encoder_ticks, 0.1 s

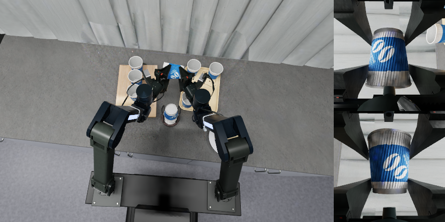R joints 20 120 54 66 -11 90, 506 -36 256, 87 49 0, 0 0 100, 60. L joints -23 122 57 67 10 -89, 509 13 254, 86 -52 -1, -1 0 -100, 74. Camera 56 6 1002, 33 1 -94, 6 -100 1
2273,3417,2666,2795,1924,3076,60,1789,3434,2696,2809,2161,1037,74

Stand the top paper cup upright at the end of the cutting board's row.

2274,3417,2665,2797,1928,3077,58,1789,3434,2697,2809,2161,1037,69
